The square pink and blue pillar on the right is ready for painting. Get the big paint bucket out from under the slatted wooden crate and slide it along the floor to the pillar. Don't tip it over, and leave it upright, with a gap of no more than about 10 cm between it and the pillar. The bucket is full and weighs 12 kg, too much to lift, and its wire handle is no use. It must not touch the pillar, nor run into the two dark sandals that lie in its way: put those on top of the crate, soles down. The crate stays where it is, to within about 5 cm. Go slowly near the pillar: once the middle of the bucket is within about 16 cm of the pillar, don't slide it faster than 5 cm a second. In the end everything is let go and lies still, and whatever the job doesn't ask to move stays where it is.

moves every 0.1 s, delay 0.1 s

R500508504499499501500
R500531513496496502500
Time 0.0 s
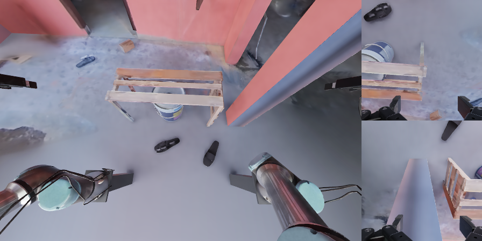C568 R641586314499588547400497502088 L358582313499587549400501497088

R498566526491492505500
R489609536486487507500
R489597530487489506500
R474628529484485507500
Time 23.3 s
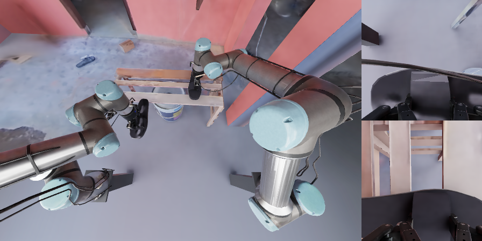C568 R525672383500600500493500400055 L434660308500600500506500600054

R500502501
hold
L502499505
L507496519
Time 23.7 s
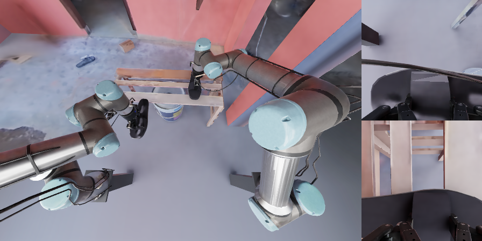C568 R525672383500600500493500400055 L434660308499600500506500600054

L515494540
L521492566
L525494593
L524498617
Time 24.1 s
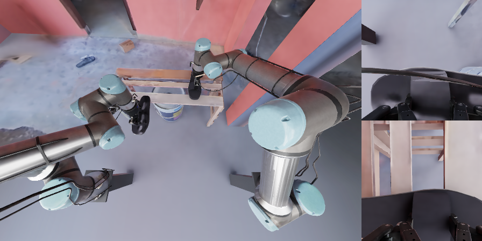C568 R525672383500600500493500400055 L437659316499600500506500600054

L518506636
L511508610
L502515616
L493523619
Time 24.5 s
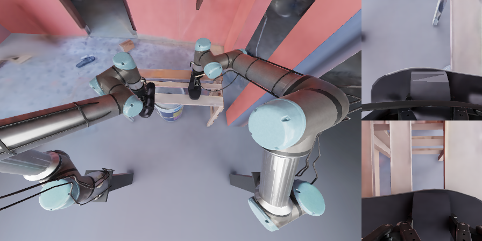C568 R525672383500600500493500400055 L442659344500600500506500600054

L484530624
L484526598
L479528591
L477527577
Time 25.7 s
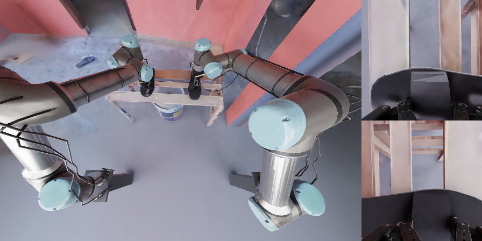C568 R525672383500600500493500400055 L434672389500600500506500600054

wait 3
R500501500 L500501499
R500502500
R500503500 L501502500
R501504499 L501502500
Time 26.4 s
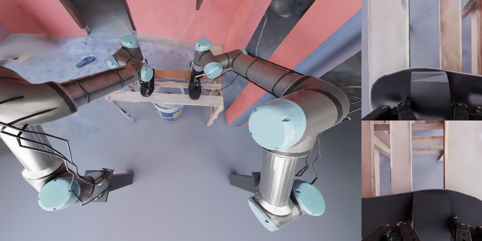C568 R525672383500600500493500400055 L434672389499600499506501600054

R501505499 L501503500
R501505499 L501504500
R500504500 L501503500
R500505500 L501504500
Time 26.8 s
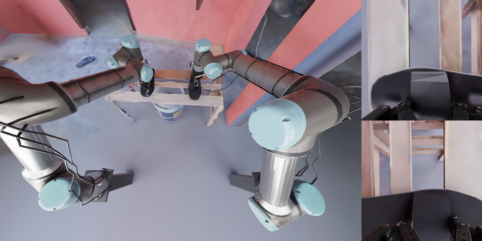C568 R525673383500600500493500400055 L434672389500600500506500600054

R500505500 L501504500
R500506500 L501505500
R501507499 L501505500
R501507499 L501505500
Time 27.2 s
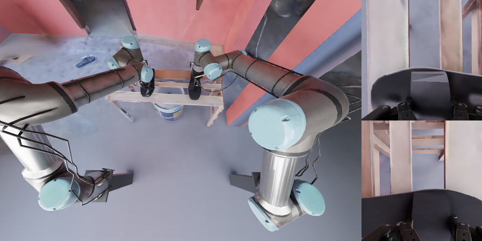C568 R525673383500600500493500400055 L434673389500600500506500600054

R501507499 L501504500
R500507499 L501504500
R500507500 L501504500
R500507500 L501505500
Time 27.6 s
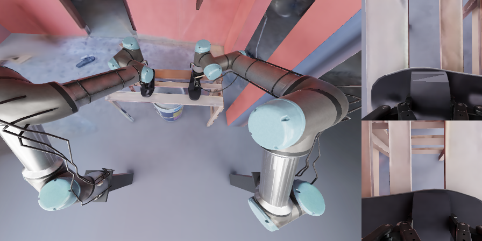C568 R525674383500600500493500400055 L434674389500600500506500600054

R500507500 L501505500
R500506500 L501504500
R501506499 L500504500
R501506499 L500504500
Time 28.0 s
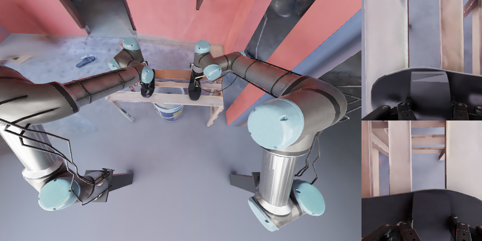C568 R525675383500600500493500400055 L434675389500600500506500600054

R501507499 L500505500
R501507499 L501505500
R500507500 L501505500
R500507500 L501505500
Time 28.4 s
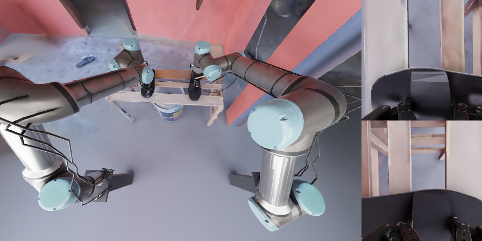C568 R525675383500600500493500400055 L434676389500600500506500600054

R500507500 L501505500
R500506500 L500504500
R500506499 L500504500
R501506499 L500504500
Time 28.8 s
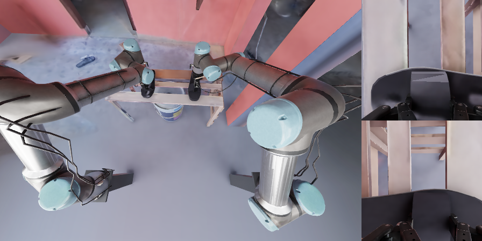C568 R525676383500600500493500400055 L434676389500600500506500600054

R501507499 L501505500
R501506499 L501504500
R501506499 L501504500
R500507500 L501504500
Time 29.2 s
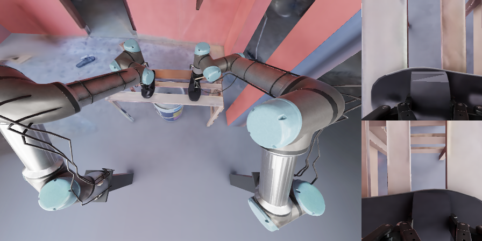C568 R525677383500600500493500400055 L434677389500600500506500600054

R500507500 L500505500
R500506500 L500504500
R500506500 L500504499
R500506499 L500504500
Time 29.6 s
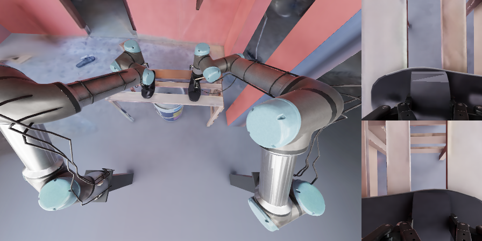C568 R525678383500600500493500400055 L434678389500600500506500600054

R501507499 L501505499
R500500500 L500500500
R500500500
hold
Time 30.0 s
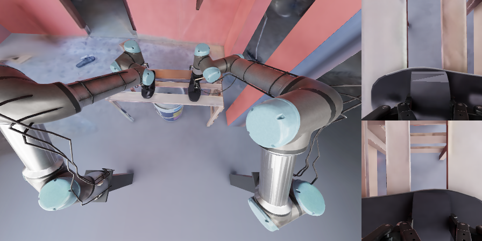C568 R525678383500600500493500400055 L434678389500600500506500600054

L500498499
hold
R500500500500500500533 L500498499500500500534
R500501500500500500533 L500499500500500500534
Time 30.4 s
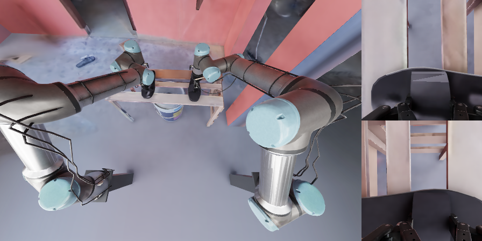C568 R525678383500600500493500400055 L434678389499600500506500600054

R500501500500500500533 L500499500500500500534
R500501500500500500533 L500499500500500500534
R500501500500500500532 L500499500500500500529
R500500500500500500516 L500499500500500500515
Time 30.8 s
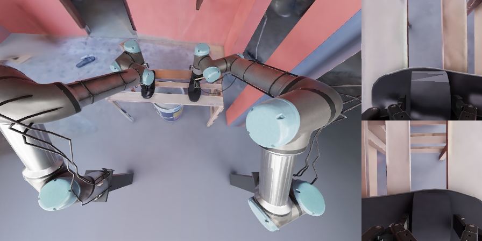C568 R525678383500600500493500400079 L434678389499600499506501600080

hold
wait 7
R500495500 L500495500
R500489500 L500489500
R503475496 L500475495
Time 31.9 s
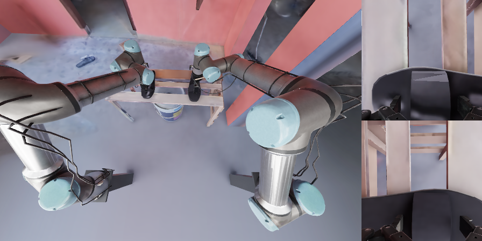C568 R525678383500600500493500400088 L434677389499600499506501600087

R505461493 L500462490
R511446484 L499448478
R516435477 L498438468
R522429469 L497432457
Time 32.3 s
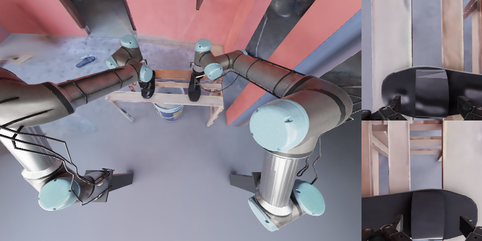C568 R526668381500600500493500400088 L434667386499600500506500600087

R526426463 L496429450
R528424459 L495428445
R523442467 L496446456
R523442466 L496446455
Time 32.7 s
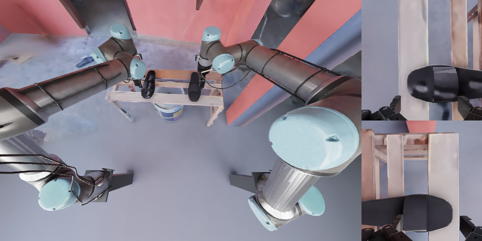C568 R531653374500600500493500400088 L433652376499600500506500600087

R524441464 L496445453
R527435461 L496439448
R529429458 L495433444
R531426456 L495430441
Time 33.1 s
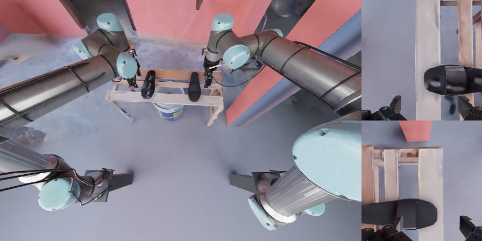C568 R537639365500600500493500400088 L432638365499600500506500600087

R524443465 L496447455
R524443465 L496446454
R524441464 L496445453
R527435461 L496444452
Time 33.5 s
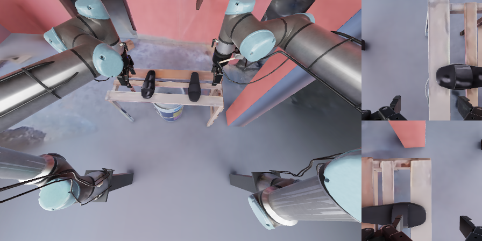C568 R544621355500600500493500400088 L431621352499600500506500600087

R529430457 L496443451
R524441465 L497455463
R519454473 L498468473
R513467481 L499480483
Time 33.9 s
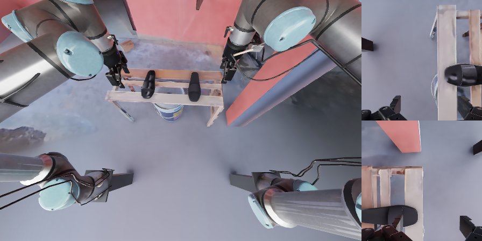C568 R549608347500600500493500400088 L430610342499600500506500600087

R509477487 L499488490
R507483490 L500493493
R506486492 L500495495
R505488493 L500496496
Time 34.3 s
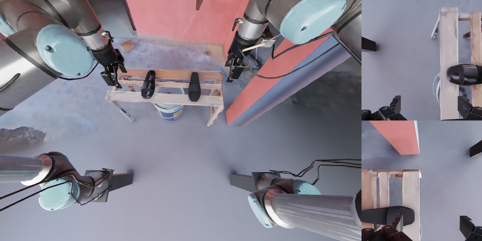C568 R552601343500600500493500400088 L430606339499600500506500600087

R505489494 L501497497
R504490495 L501498498
R504491496 L501498498
R503492496 L501498498
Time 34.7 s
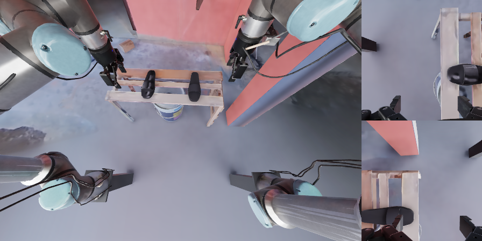C568 R553599342500600500493500400088 L430605338499600500506500600087

R503493496 L500498498
R503494497 L500498498
R503494497
R502494497
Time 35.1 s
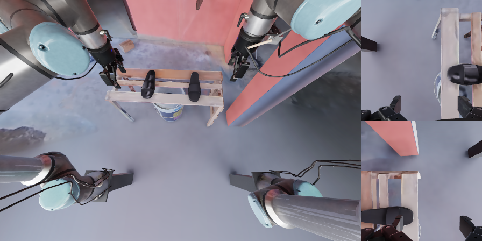C568 R553598341500600500493500400088 L430605338499600500506500600087

R502495498
R502495498
R502495498
R502495498
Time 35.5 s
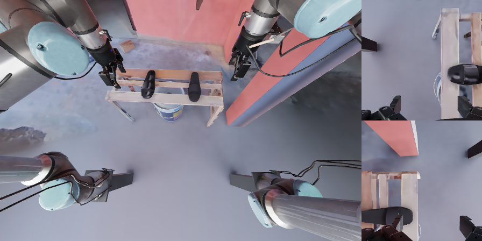C568 R554597340500600500493500400088 L430605338499600500506500600087

R502495498
R502495497
R502495497
R502495497
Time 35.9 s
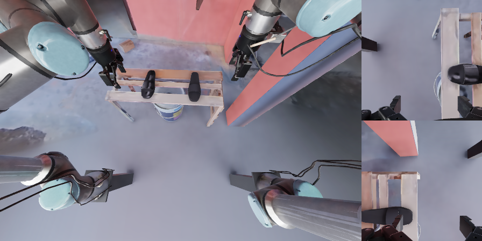C568 R554596340500600500493500400088 L430605338499600500506500600087

R502495498
R502495498
R502496499
R502497499
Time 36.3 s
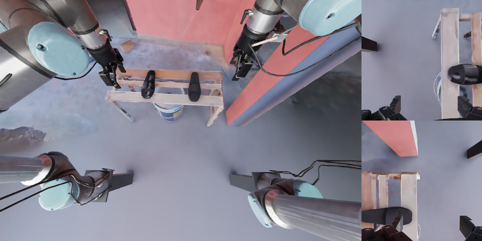C568 R554595339500600500493500400088 L430605338499600500506500600087

R502498499
R501498499
hold
hold
hold
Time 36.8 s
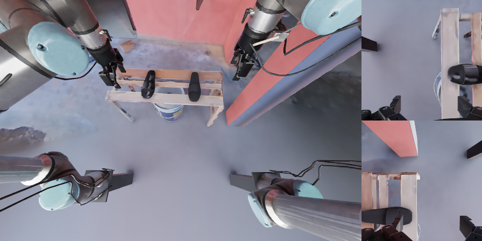C568 R555595339500600500493500400088 L430605338499600500506500600087

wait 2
L500510502499499500500
L499538507496495501500
L495581511490490503500
L487632512483484505500
L487617509485486504500
L475653500480481505500
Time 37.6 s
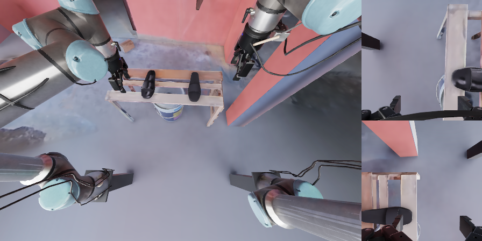C568 R555594339500600500493500400088 L429621340498600493500507600087

L478617497485485504500
L462653482480479506500
L468618482484483505500
L450654460478477506500
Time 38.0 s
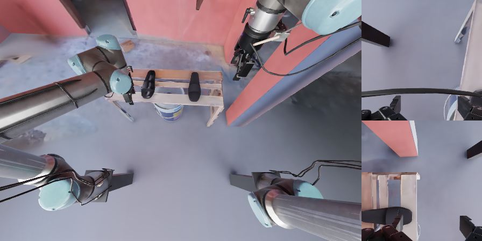C568 R555594339500600500493500400088 L422658339496597476483523596087

L459618464483482505500
L441647436477476507500
L452612445482482505500
L436632414477476507500
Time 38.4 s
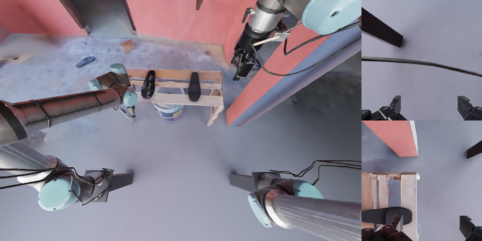C568 R555594339500600500493500400088 L413686331497592461468536588087

L450598429482481505500
L438609398477476507500
L453579418482481505500
L445583391478477507500
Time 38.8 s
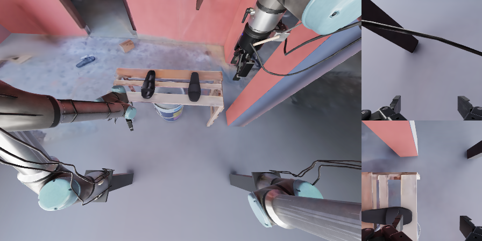C568 R555594339500600500493500400088 L398717309502583444449549571087

L459559415484483505500
L455558394481480506500
L457550385480479506500
L467536407484483505500
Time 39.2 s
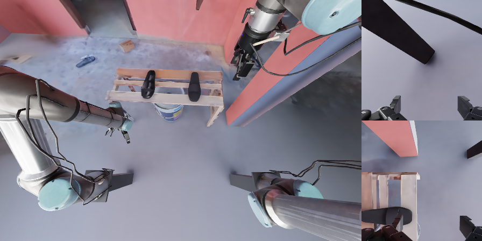C568 R555594339500600500493500400088 L387733286508574433436556553087

L472527411484484505500
L480517431488488504500
L486510451491491503500
L492506469495494502500
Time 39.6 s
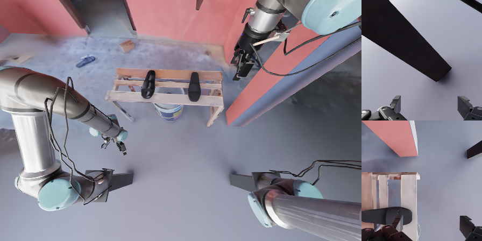C568 R555594339500600500493500400088 L381739268514566426429558539087

L495503483497497501500
L498501491
L499500496
L499500497
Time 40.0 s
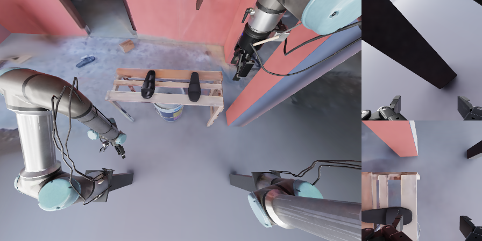C568 R555594339500600500493500400088 L379740262516564425427559535087

hold
hold
hold
hold
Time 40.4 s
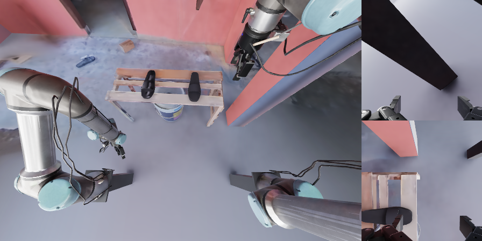C568 R555594339500600500493500400088 L379740261516564424427559534087

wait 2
L502502504501500499500
L506508514503501497500
L512517530506502494500
L520528550510504489500
L528540571515506485500
L536550592520508481500
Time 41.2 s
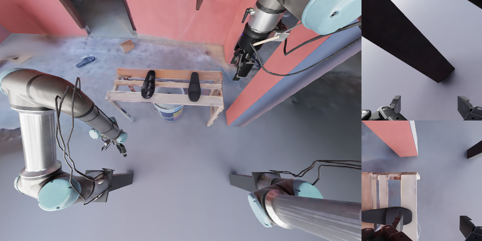C568 R555594339500600500493500400088 L382744268517566427430561538087

L543559610524511477500
L535547590520509482500
L539551601523511480500
L543554614526513477500
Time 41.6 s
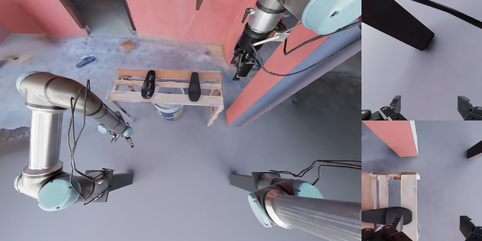C568 R555594339500600500493500400088 L391756290524574438444563554087

L535543593522511482500
L541548609527513479500
L546550622531516477500
L538540599526513481500
